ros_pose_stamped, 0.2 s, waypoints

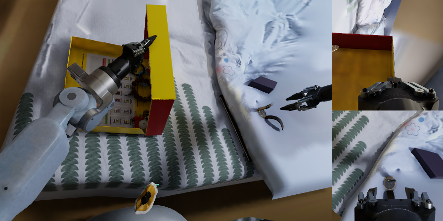R 425 -521 198, 21 17 -96, 62 -78 0, 62. L 597 -9 268, 68 -71 17, 3 27 96, 2. Camera 156 204 718, 39 -39 -84, -17 -92 35
right_pose: {position: {x: 0.4253, y: -0.5215, z: 0.1984}, orientation: {x: -0.936, y: -0.326, z: -0.129, w: 0.044}}
right_gripper: {position: 0.0622}
left_pose: {position: {x: 0.5966, y: -0.0089, z: 0.2681}, orientation: {x: 0.568, y: 0.302, z: 0.209, w: 0.736}}
left_gripper: {position: 0.0021}

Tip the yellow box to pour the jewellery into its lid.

right_pose: {position: {x: 0.4255, y: -0.5213, z: 0.1984}, orientation: {x: -0.936, y: -0.326, z: -0.129, w: 0.043}}
right_gripper: {position: 0.0625}
left_pose: {position: {x: 0.6007, y: 0.0089, z: 0.2715}, orientation: {x: 0.541, y: 0.313, z: 0.200, w: 0.754}}
left_gripper: {position: 0.0000}
